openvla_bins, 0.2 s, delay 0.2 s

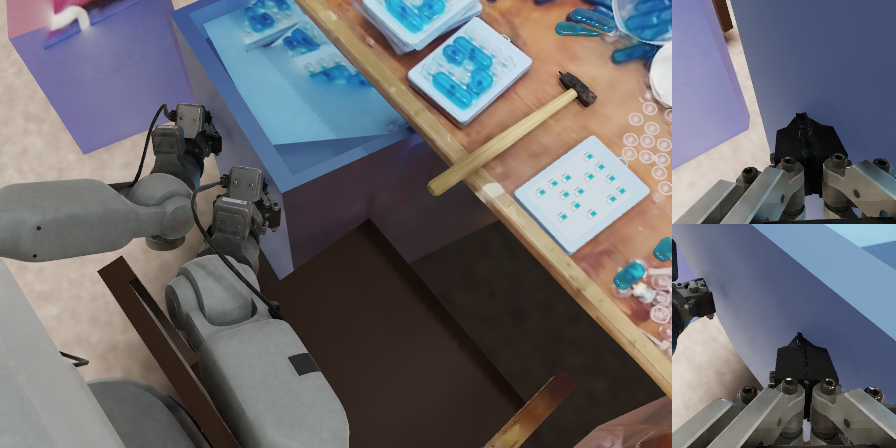R -108 -62 1081, 12 -46 88, 99 15 -6, 0. L -225 -189 1279, 7 -54 84, 100 7 -4, 0. Camera 777, 0 -40 -92

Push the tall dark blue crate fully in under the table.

129 127 129 127 128 127 0 130 128 127 128 128 129 0
